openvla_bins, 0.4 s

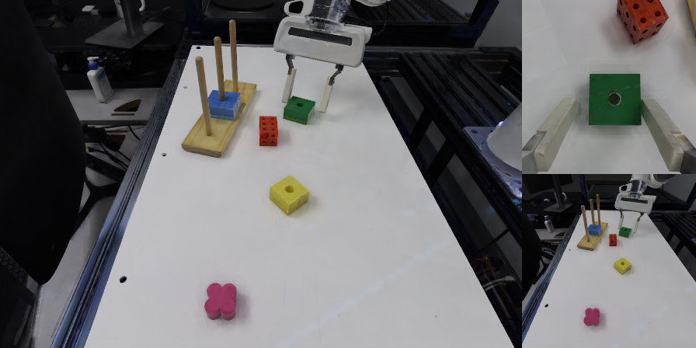R 104 -170 698, -20 91 37, -91 -31 28, 76. Camera 416, 3 -69 -72

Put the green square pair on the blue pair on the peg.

127 131 129 128 128 128 255
